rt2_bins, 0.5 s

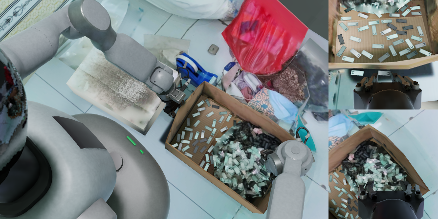R 481 -345 203, 7 -3 -100, -43 -90 0, 69. L 422 27 6, 7 -33 -94, -98 -21 0, 32. Camera 140 -198 1355, 18 20 -96, 75 -66 0

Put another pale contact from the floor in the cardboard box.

0 128 128 128 128 128 128 70 128 128 134 128 128 127 200
